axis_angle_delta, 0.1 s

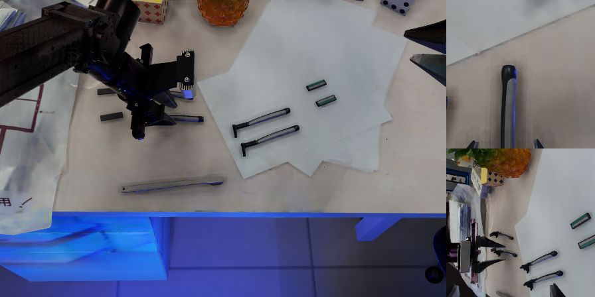R 411 -305 193, 48 74 -47, -3 -52 -85, 54. L 403 50 21, -1 -55 -84, -100 3 0, 31. Camera -1 -1 697, 44 -5 -89, -1 -100 5

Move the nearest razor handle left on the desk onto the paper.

right position: 0.0 0.0 0.0; gripper: 5.5
left position: 0.0 0.1 -0.8; rotation: 0.93 0.30 0.23 0.6; gripper: 3.2
